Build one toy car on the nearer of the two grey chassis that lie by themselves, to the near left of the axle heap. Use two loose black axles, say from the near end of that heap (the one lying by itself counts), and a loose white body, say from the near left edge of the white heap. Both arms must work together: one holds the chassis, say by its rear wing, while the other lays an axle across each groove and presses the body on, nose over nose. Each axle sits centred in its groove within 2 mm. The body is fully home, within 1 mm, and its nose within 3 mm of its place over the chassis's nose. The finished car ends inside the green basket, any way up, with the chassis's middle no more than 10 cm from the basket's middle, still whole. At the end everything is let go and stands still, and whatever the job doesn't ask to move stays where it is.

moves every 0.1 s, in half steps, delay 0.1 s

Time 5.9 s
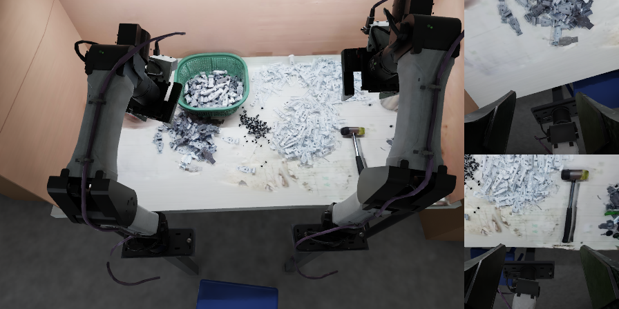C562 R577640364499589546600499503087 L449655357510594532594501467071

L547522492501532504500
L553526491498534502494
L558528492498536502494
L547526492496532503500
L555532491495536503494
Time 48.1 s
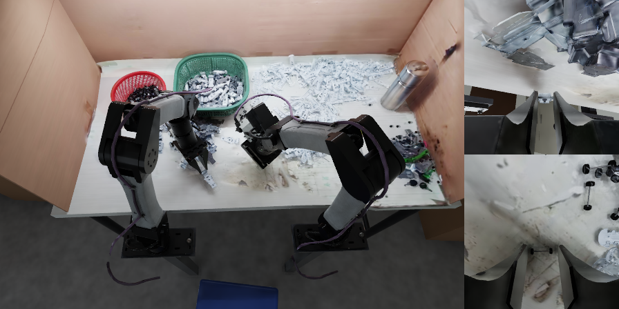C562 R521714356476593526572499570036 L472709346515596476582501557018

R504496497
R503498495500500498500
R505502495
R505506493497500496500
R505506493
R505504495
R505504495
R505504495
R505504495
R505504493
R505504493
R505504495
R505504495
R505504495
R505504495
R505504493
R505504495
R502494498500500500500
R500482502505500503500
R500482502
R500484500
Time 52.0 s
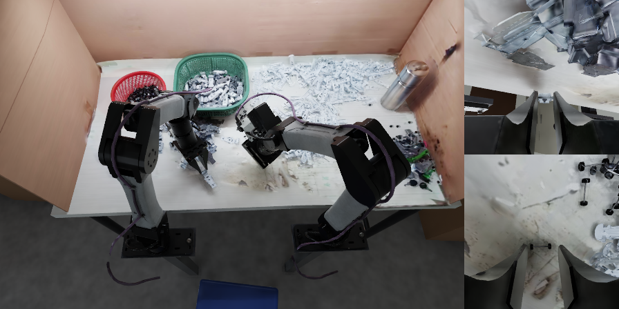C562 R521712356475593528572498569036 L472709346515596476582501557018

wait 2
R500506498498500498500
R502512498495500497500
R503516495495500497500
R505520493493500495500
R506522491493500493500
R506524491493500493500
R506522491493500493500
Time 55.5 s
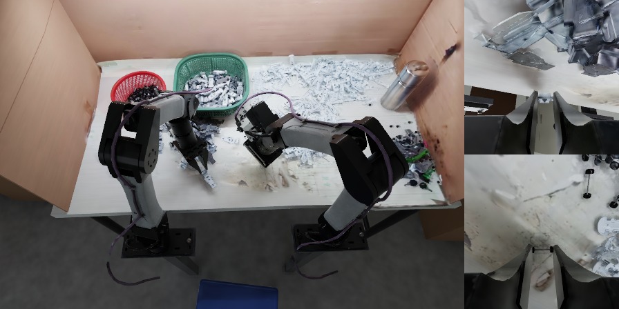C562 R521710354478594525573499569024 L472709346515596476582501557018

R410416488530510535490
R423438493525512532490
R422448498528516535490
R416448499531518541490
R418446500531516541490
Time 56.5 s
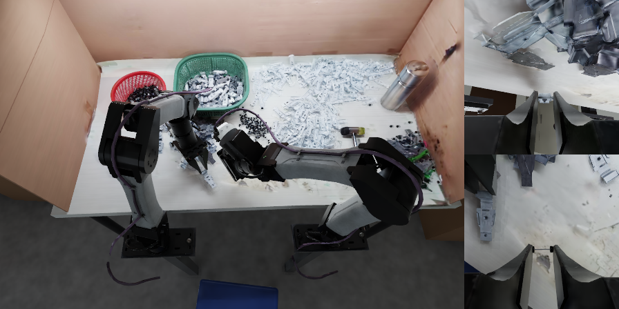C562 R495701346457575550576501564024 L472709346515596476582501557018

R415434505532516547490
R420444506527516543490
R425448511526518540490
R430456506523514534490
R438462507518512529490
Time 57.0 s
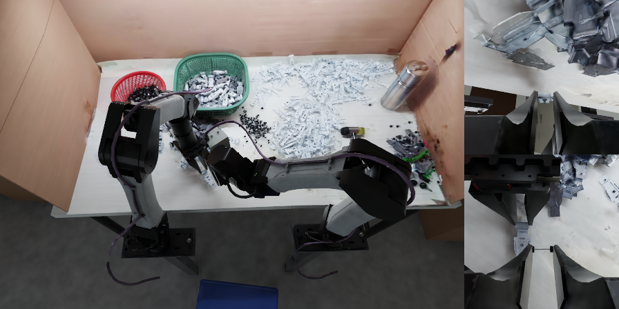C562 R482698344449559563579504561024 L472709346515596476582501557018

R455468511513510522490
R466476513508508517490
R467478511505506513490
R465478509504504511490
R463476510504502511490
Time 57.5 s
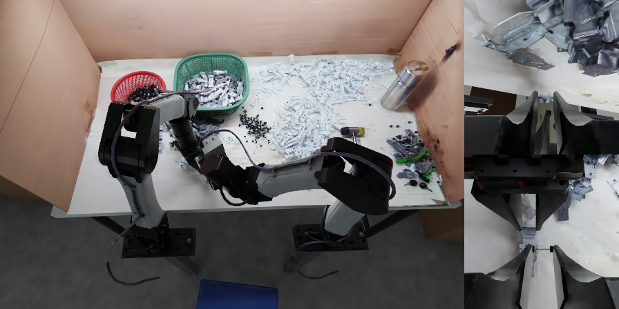C562 R480703344452558566581501559024 L472709346515596476582501557018

R459470508505502513490
R461468508505502513490
R461468508505502513490
R463470508504502511490
R465474507502502512490
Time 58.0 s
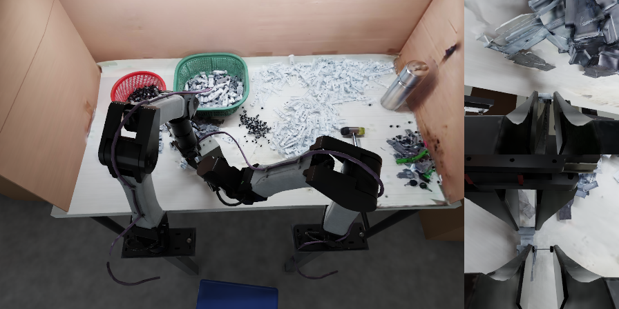C562 R479707344454560566581499558024 L471709346514596476582502557018

R466476505502500510490 L506498499
R470474502502500512490 L507498496
R470472502502500512490 L509496496
R472470502502500512490 L509496496
R472470502502500512490 L509496496
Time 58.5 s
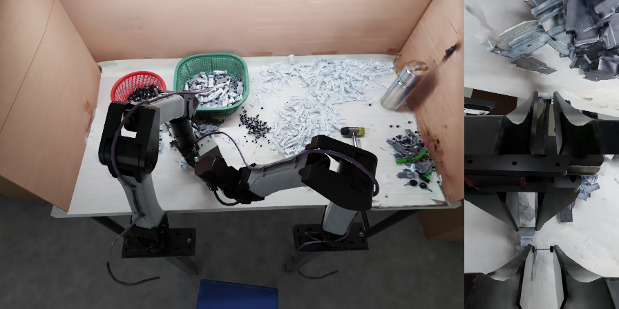C562 R478707345455560566582498558024 L471710347513596477582503557018

R472472502502500512490 L507496496
R472470502502500512490 L507496496
R471472500502500512490 L507496496
R475476497500498512490 L505498497
R478482494498498511490 L503500504
R489490498499498506490 L493504506
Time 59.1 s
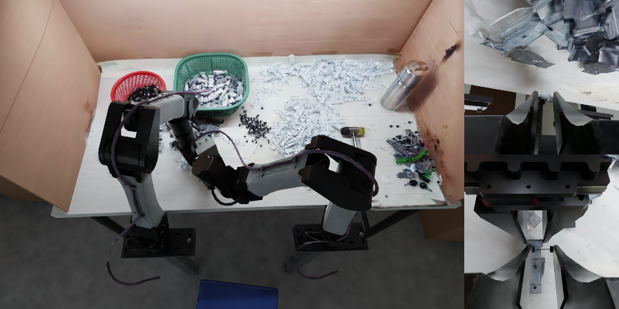C562 R476705345454558567582499557024 L473709345517595475582500558018

R495490503 L491504506503500505490
R497492505 L491504506503500505490
R497492505 L493504506503500505490
R499492504 L493504504503500505490
R501494504 L493504506503500505490
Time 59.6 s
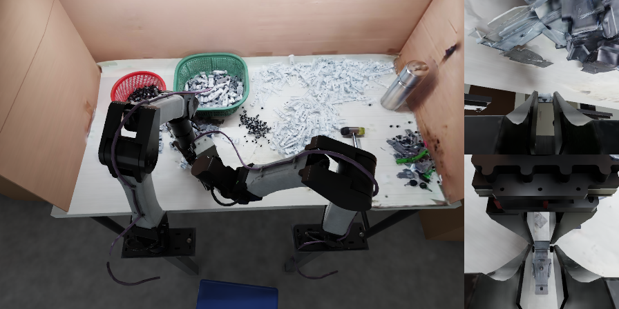C562 R475705344452558566581501558024 L473709345518595475582500558018

R501496504 L493504506
R501496504 L495502503
R500496502 L497502505
hold
hold
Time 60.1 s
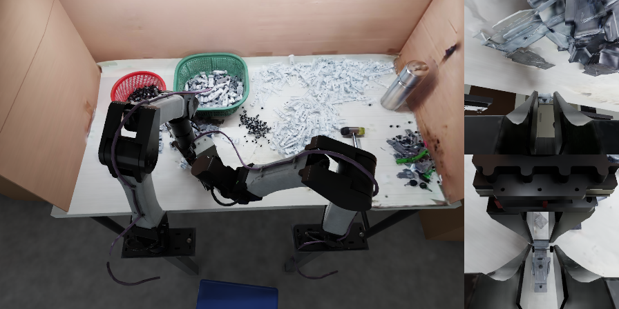C562 R475705344452557566581502558024 L472709346516596475582501558018

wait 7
R500502500
R500510498500500498490
R500512498
R500512498
R502512500
R502512500
R502514502
R502512502
R502514500
R502514500
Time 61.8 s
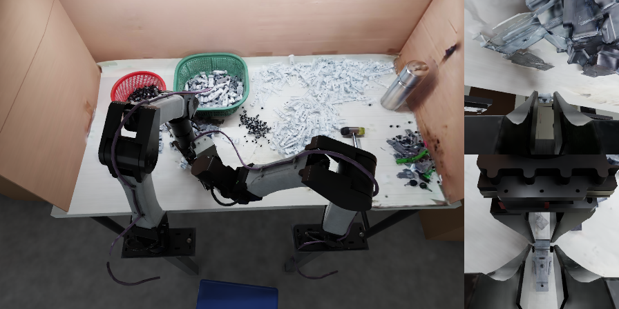C562 R474704344451557566581502558024 L472709346516596476582501558018

R504514499
R504512501
R504508501
R502504500
hold
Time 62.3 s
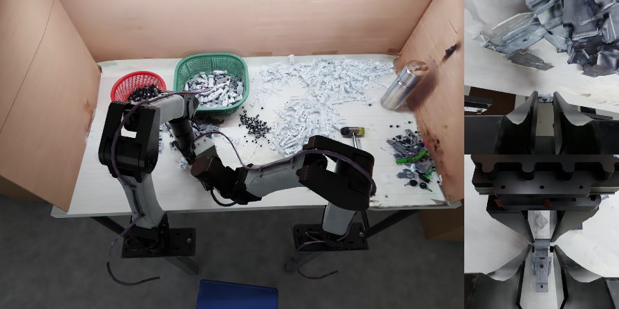C562 R474706344452558566581501558024 L472709346516596476582501558018

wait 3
R500504500500500498490
R498506500
R498508500
R498506500
hold
hold
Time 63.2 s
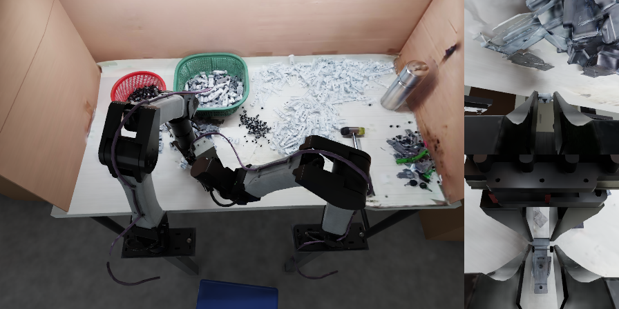C562 R475707344453559566581501558024 L472709346516596476582501558018

hold
hold
R498498498
R496498499
R496498499
R496498499
R496498499
R498498498
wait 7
R500500500500500498516
R500500500500500498516
R500500500500500498513
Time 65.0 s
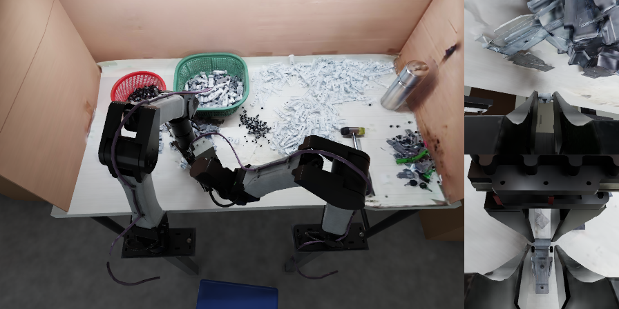C562 R474707344452558566581501558032 L472709346515596476582502558018

R504504499
R506506499
R506506499
R506506499
R506506499
R506506499
R504506499
R504504499
R502504500
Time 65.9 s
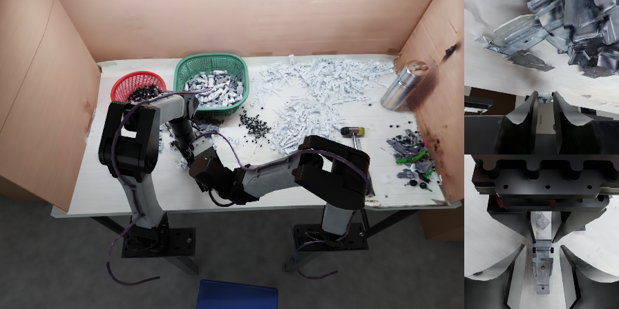C562 R474707344452558566581501558039 L472709346515596476582502558018

R502502500
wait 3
R498486500501500504500
R496474501502500508500
R503456493504500511500
R511436485506498517500
R522440500504484509500
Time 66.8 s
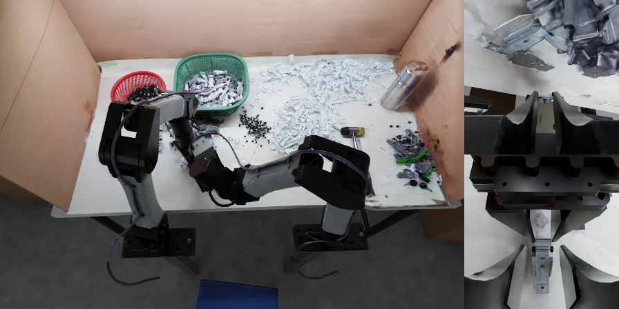C562 R474706344452558566581501558039 L472709346515596476582501558018

R532460518502472498500
R536488527496458482500
R543508532494450473500
R539508523494442473500
R530498516495436475500
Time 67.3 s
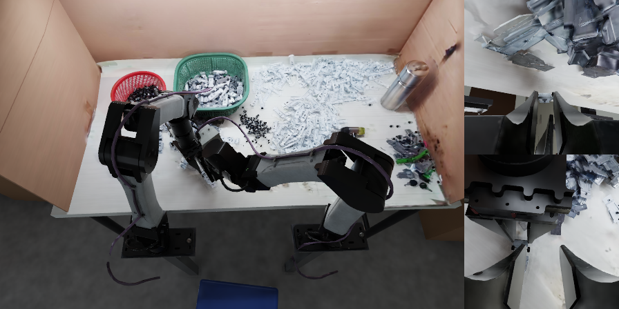C562 R480702350447561559573498568039 L472709346515596476582501558018

R520484518496434478500
R515476522496434482500
R517478521496434482500
R522492518496434478500
R528504515493434477500
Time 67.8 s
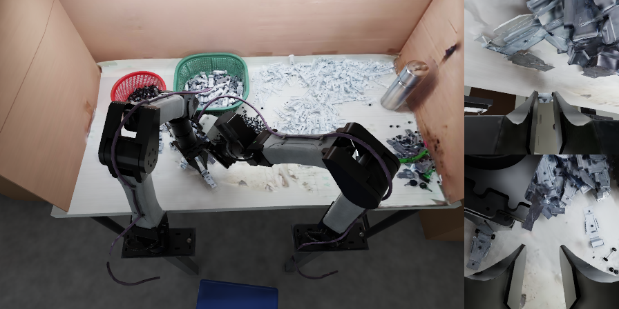C562 R487700359443571541549490586039 L472709346515596476582501558018

R531512514490434473500
R535514513489436474500
R533510514489436476500
R535510511489436476500
R538510508487436476500
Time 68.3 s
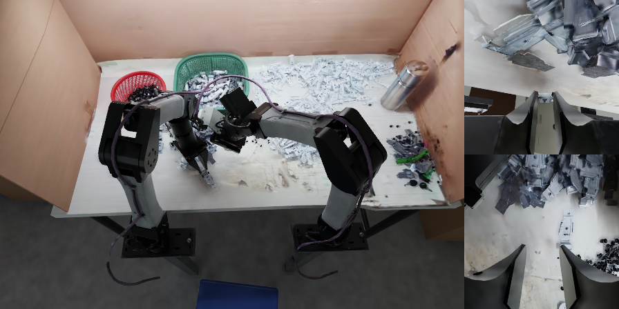C562 R492701368447582521518487597039 L472709346515596476582501558018

R540510508485438477500
R544510507485438477500
R546516505483444479500
R545520501484450481500
R537520492483462487500
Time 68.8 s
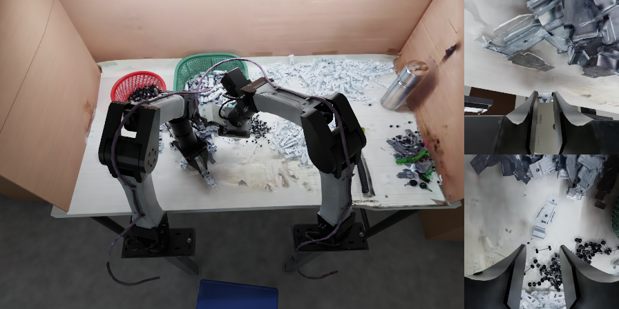C562 R498702377458591505486488598039 L472709346515596476582501558018

R530522488484472493500
R524520487487482498500
R519518492488486502500
R515516495489490504500
R515518495489492504500
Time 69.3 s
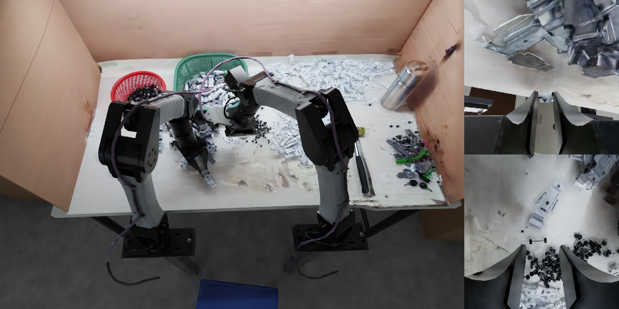C562 R503705379464593498473492596039 L472709346515596476582501558018

R511516494489494504500
R509514494489494506500
R509514494489494506500
R505510493489494506500
R502506491489494506500
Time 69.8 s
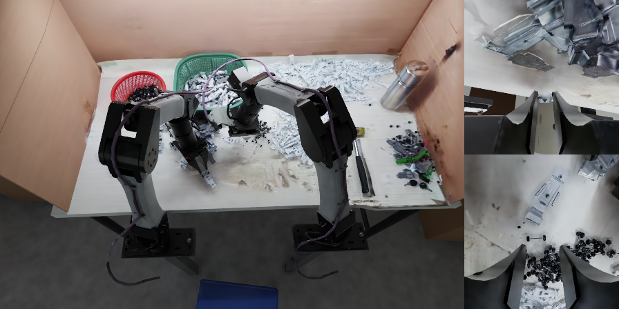C562 R506708380465594497472493596039 L472709346515596476582501558018

R498502488489496508500
R499500486489496508500
R499500486489496508500
R499500486489496508500
R501502485491498506500
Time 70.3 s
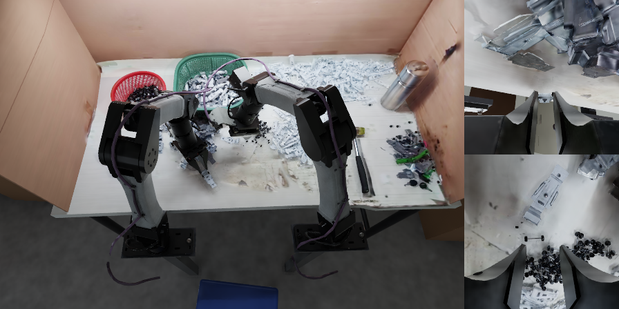C562 R506708381464593496471493595039 L472709346515596476582501558018

R500502488493498504500
R498502490
R500502492
R501502496
hold
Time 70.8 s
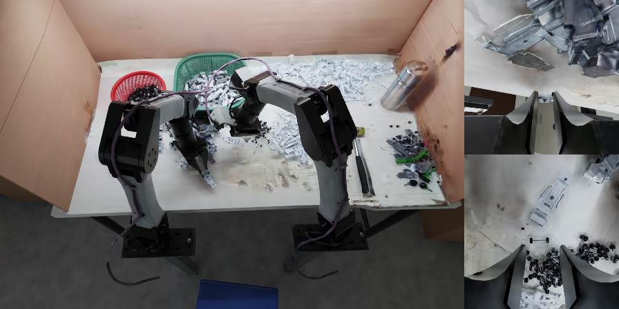C562 R505708379462592492470496595039 L472709346515596476582501558018

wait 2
R501506504
R502512508
R504518507498502498500
R503520505498502498500
R501512506
R499510506500500500500
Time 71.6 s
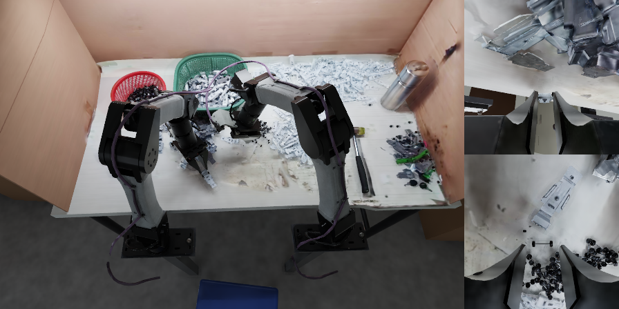C562 R506712379464593490470499595039 L472709346515596476582501558018

R499510504500500500500
R499512504
R499510504500500500500
R497510505500500500500
R499510506
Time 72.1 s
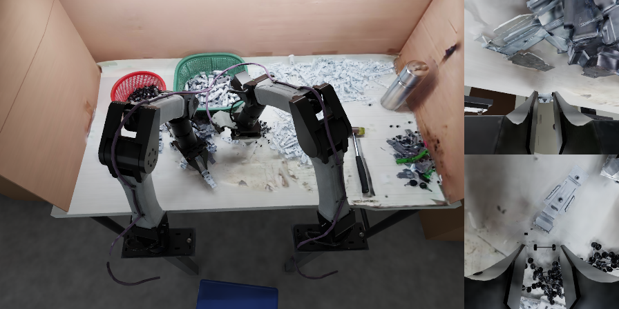C562 R507714378465593488470501595039 L472709346515596476582501558018

R497508507
R497506507
R497506507
R497506507
R497506507
R497506507
R497506507
R497506507
R497506507
R499504506
R499506504
R500504502
R500506502
R500506502
R500504502
R500504502
R500504502
R500504502
R500504502
R500504502
R500504502500500498473
R500504502500500498473
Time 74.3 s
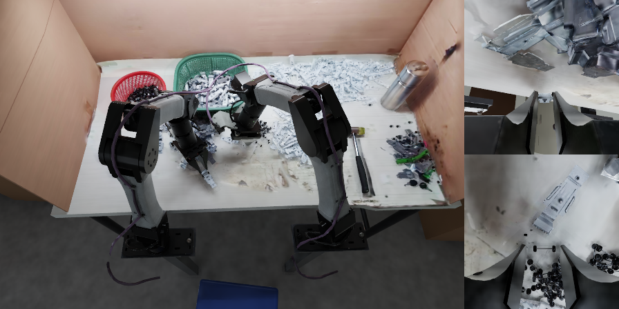C562 R506714379464593488470501595034 L472709346515596476582501558018

R501504496498500498484
R502504491497500496489
R502504491497500496489
R502504491497500496489
R502476489498502498490
R502448487498504498490
R493436475498514502490
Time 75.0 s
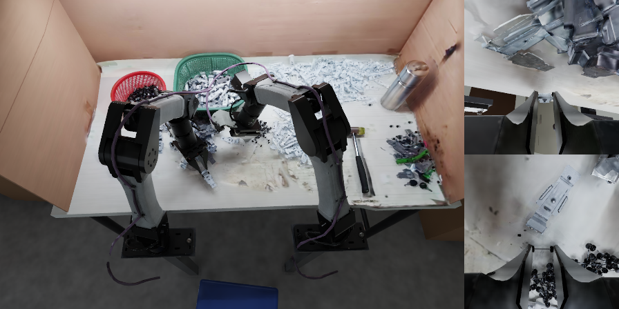C562 R506714380464593489470500596024 L472709346515596476582501558018

R485424464500524508490
R477424449501540514490
R466424435504548522490
R452430436510552527490
R446436444510556529490
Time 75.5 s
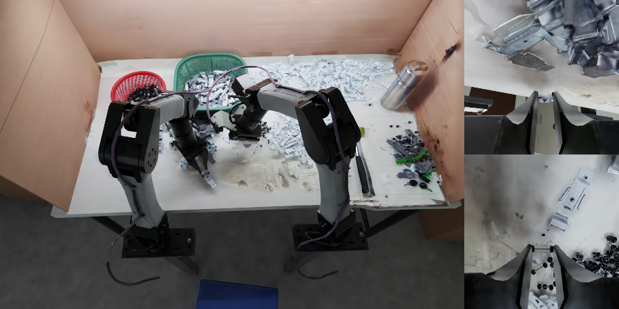C562 R506710371461592492487503599024 L472709346515596476582501558018

R442440455513560532490
R443440461515562532490
R446440464515564532490
R447436468517566531490
R447436470517566533490
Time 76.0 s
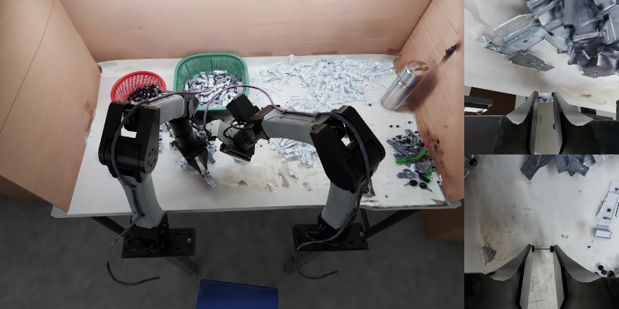C562 R499708357451587507517501599024 L472709346515596476582501558018

R449438472517568533490
R449438472517568535490
R452436473517570535490
R454436473518570537490
R454432475518572539490
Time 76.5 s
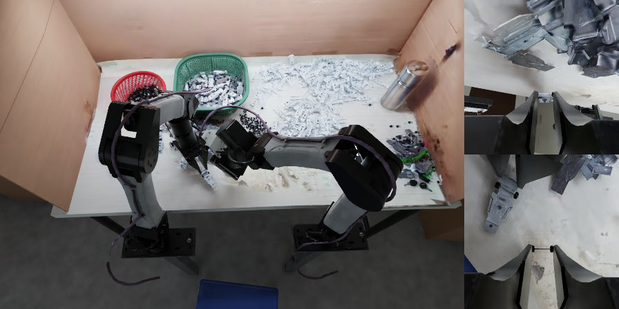C562 R491707344449582527546500589024 L472709346515596476582501558018

R457436478518572539490
R460438482516568538490
R473440497515556534490
R478448504514548528490
R481454506513544526490
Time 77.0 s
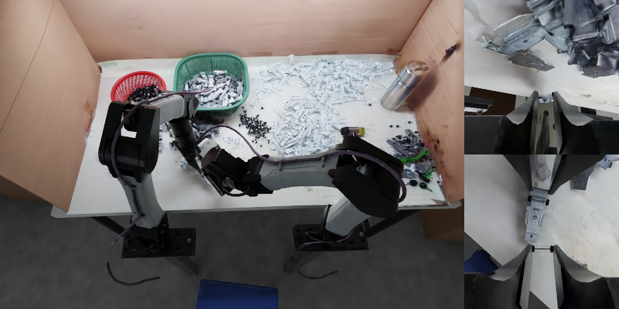C562 R485705335452575545570501572024 L472709346515596476582501558018

R480458504511534522490
R479468508509526516490
R480474514509520513490
R478474513508516511490
R472468512509514513490
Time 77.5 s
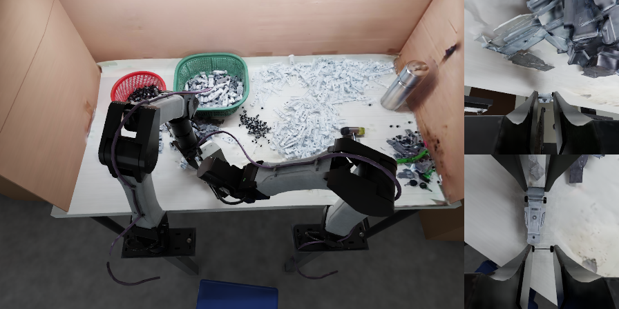C562 R484707334458574552578501562024 L472709346515596476582501558018

R470466512509512513490
R474470511508510511490
R476470511508508509490
R480466510508508511490
R482464510508508511490
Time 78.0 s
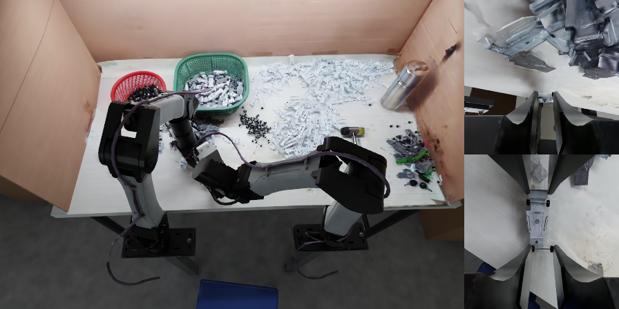C562 R482708335460575552579500561024 L471709346514596476582502558018

R485464507508508511490 L504498497
R486464509508508511490 L504498499
R486464509508508511490 L504498497
R485464507508508511490 L504498497
R486466509508508511490
R487468509506506511490
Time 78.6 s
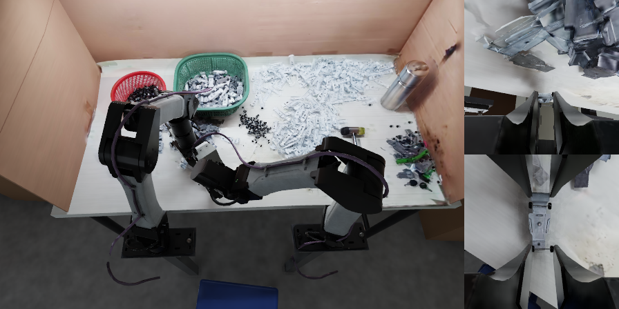C562 R481708335460574554580500560024 L472709346515596476582501558018

R495476505504504507490
R496482503503502505490 L494502499
R496484501 L494502499
R498490498 L494502499
R498496498 L496502499
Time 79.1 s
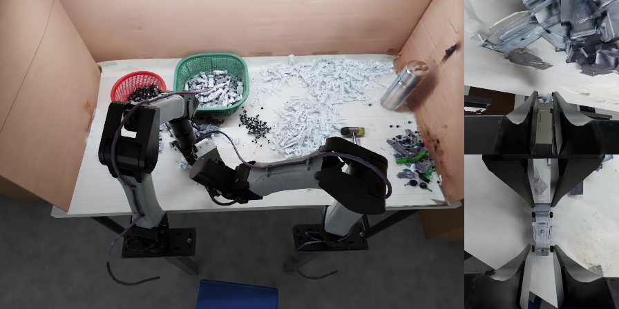C562 R480705336459571557582501558024 L472709346517596476581500558018

L496502499
L496502499
L494502501
R502506500 L496502501
R502512498499500496490
R504518497499500494490
R504520497499500494490
R504520499499500494490
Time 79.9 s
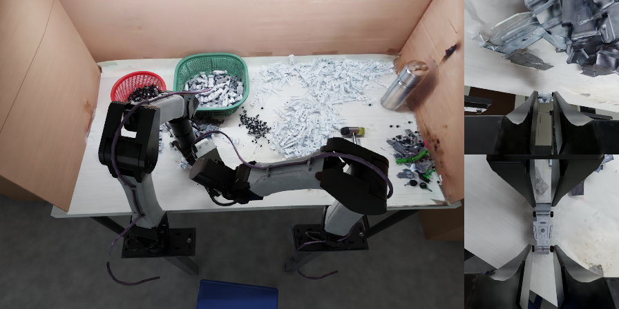C562 R480704336459571557581501558024 L472709346516596476582501558018

R506520501499500494490
R504520501499500494490
R506520501499500494490
R506520501499500494490
R506520499499500494490
R504520499499500494490
R504516501
R502510502
hold
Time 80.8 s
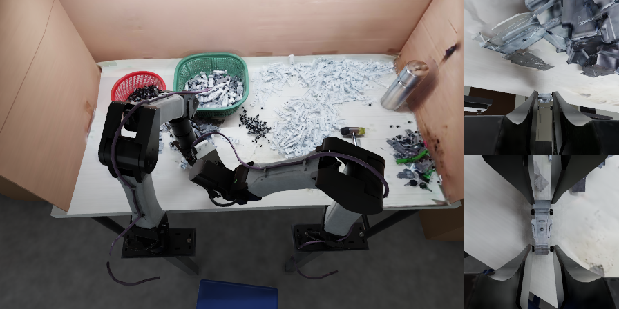C562 R481706335460572556581499558024 L472709346516596476582501558018

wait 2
R501504504500502498490
R500508508499502496490
R499510506
R497506507
R497500505
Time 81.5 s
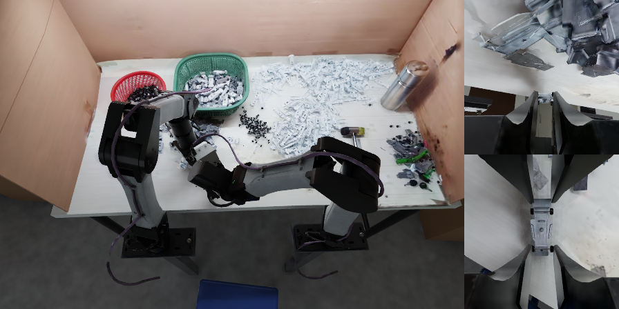C562 R481708335462573556581498558024 L472709346516596476582501558018

R499500504
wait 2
R496500503
R495500503
R496498503
hold
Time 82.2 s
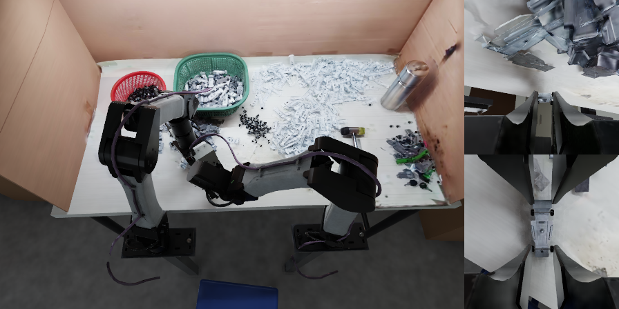C562 R480709336462573556581498558024 L472709346515596476582501558018

hold
hold
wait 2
R500498502500500500516
R500498502500500500516
R502498502500500500512
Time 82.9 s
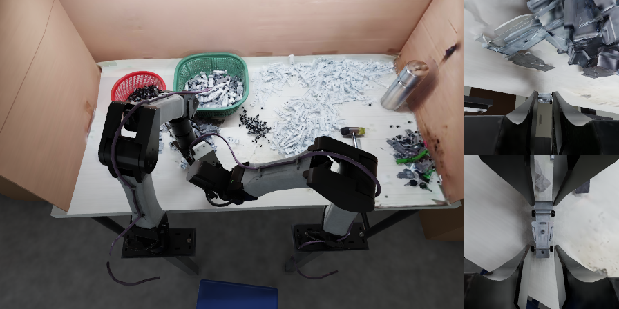C562 R480709336462573556581498558032 L472709346515596476582501558018

R502498502
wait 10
R498488498501500504500
R494474501501500506500
R503456493504498511500
R513440485506498517500
R535452503504512507500
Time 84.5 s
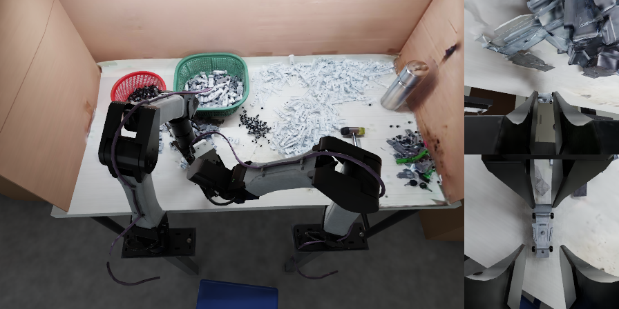C562 R479704336459571557582501558039 L472709346515596476582501558018

R562482522500528492500
R579510539498542478500
R587514547497550474500
R582504553500554478500
R582506553499556476500
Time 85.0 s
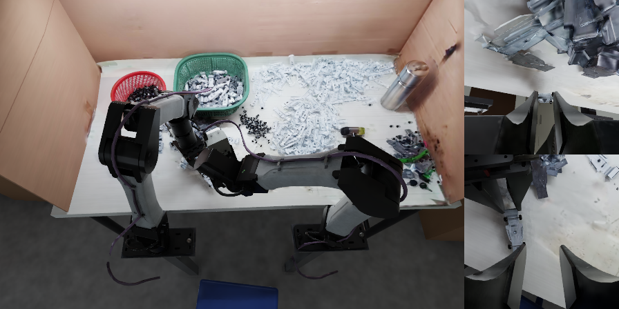C562 R489698342471570565590498543039 L472709346515596476582501558018

R586512552497556474494
R590516549496556472494
R591514545496556472495
R590512543496556472500
R590510543496556470500
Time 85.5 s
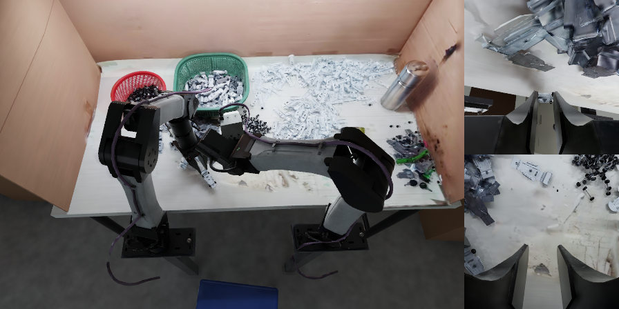C562 R501696354501572569599488511033 L472709346515596476582501558018

R594510542496554470500
R594510540496554468500
R597508537496554468500
R595508536496554468495
R597506533495554466495
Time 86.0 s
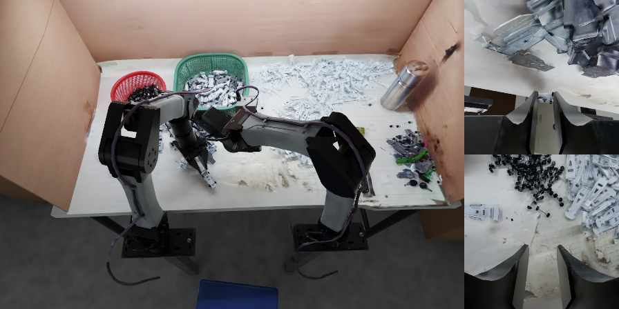C562 R514695366532571562595478478032 L472709346515596476582501558018

R596504531495552466495
R596502529495552464500
R595502527493550465500
R593502524493550465500
R575504505492536469500
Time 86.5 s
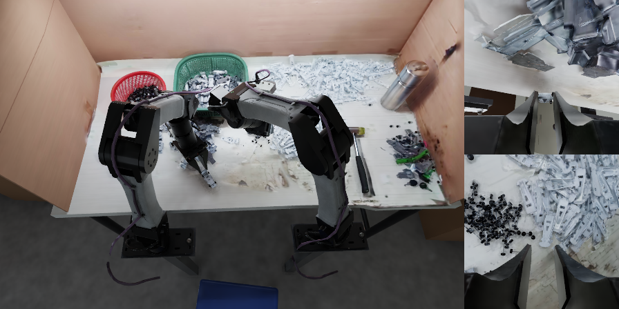C562 R528695378558567547579468448027 L472709346515596476582501558018

R567512497490528471500
R560518492489522474500
R551520498489518476500
R546526497489514478500
R539528492490508480500
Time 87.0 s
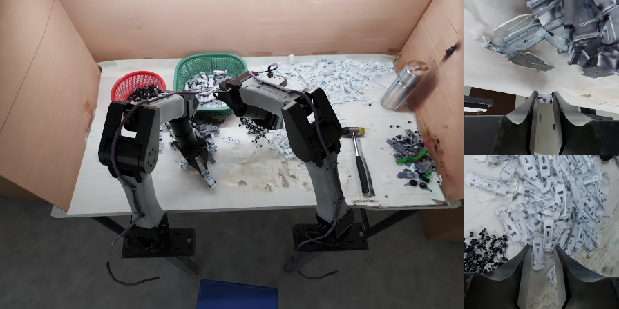C562 R536697382569563535567463435027 L472709346515596476582501558018

R530528488490504482500
R526528489491502484500
R526530489491502484500
R527534490491502486500
R527538490491502486500
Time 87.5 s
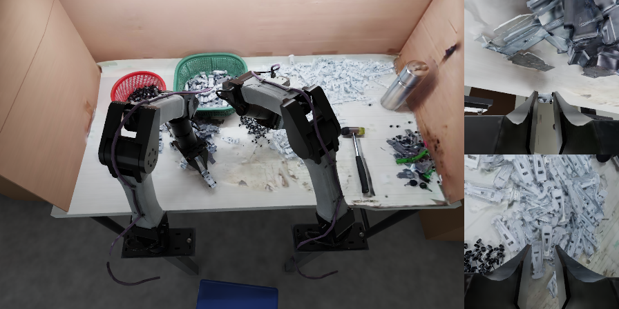C562 R538698383571562533564461434027 L472709346515596476582501558018

R526538489491502486500
R523534485491500484500
R523530481489500484500
R521526481489500484500
R521526481489500484500
